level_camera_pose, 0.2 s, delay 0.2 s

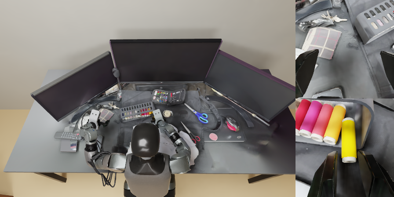R 38 1091 569, -30 59 75, 93 0 37, 23. L -291 959 485, 29 63 72, 94 -4 -34, 82. Camera 1130, -1 83 55, 100 1 0
R509773392470559575593500537023 L427740371529563572594496466082

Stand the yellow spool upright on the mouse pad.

R510775393470559575593500537000
